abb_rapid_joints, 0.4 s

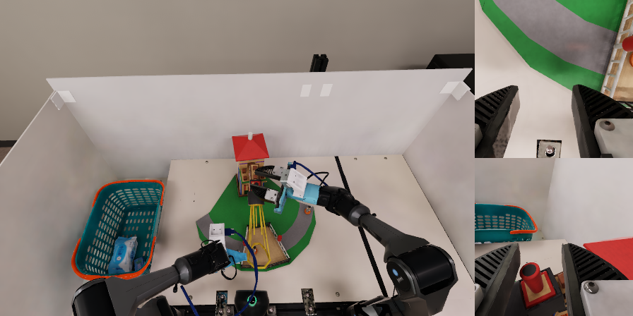R joints 15 91 -53 -73 -53 42, 352 12 254, 39 91 -14, 91 -36 22, 40. L joints -57 75 -38 17 52 -67, 169 133 61, 26 1 -97, 3 -100 0, 49. Camera -80 70 905, 63 0 -78, -2 -100 -1
T_ROB_R: MoveAbsJ [14.9,90.7,-53.3,-73.3,-52.6,41.9], vmax, fine, tool0;
T_ROB_R: g_MoveTo 39.6;
T_ROB_L: MoveAbsJ [-56.8,75.1,-38.4,16.6,51.8,-67.3], vmax, fine, tool0;
T_ROB_L: g_MoveTo 48.9;

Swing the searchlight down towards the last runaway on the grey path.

T_ROB_R: MoveAbsJ [15.9,85.8,-55.6,-78.2,-50.7,50.1], vmax, fine, tool0;
T_ROB_R: g_MoveTo 40.2;
T_ROB_L: MoveAbsJ [-59.3,72.3,-41.0,15.9,57.6,-68.6], vmax, fine, tool0;
T_ROB_L: g_MoveTo 49.7;
